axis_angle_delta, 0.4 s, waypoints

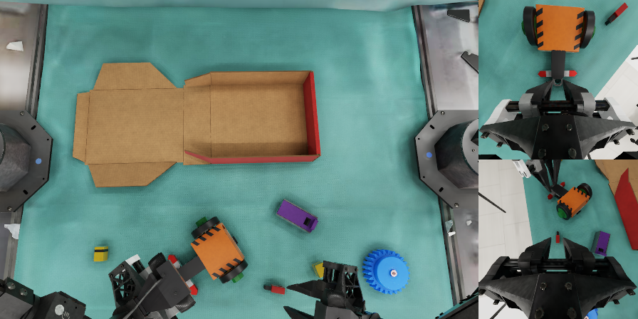R -256 -96 87, 13 65 -75, 98 -19 0, 27. L -237 125 22, 23 -34 -91, -80 -60 2, 24. Camera -140 10 680, 21 -2 -98, -1 -100 2

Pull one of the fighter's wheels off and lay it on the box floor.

right position: 0.0 0.0 0.0; gripper: 2.8
left position: -0.2 0.2 -0.1; rotation: 0.89 -0.31 0.33 0.5; gripper: 3.9
